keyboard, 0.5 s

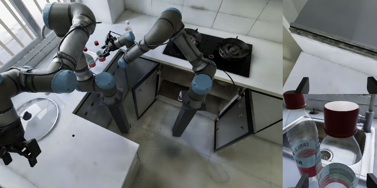R -373 870 947, -88 47 3, 3 0 100, 88. L -431 548 64, -4 82 -57, -100 0 7, 87. Camera 1723, -3 85 52, 100 4 0

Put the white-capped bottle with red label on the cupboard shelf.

R> d70 r13 w1 e3 x1
